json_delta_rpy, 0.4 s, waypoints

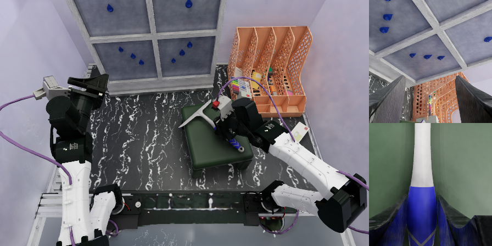R 249 -105 171, 53 53 -66, 70 -71 0, 28. L 307 290 392, 100 -3 0, -2 -48 88, 50. Camera -161 32 936, 50 0 -87, -1 -100 0

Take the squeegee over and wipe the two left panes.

{"right": {"position": {"x": -1.4, "y": -2.9, "z": 6.3}, "rotation": {"roll": -1.3, "pitch": 0.3, "yaw": 0.1}, "grip": 0.00}}
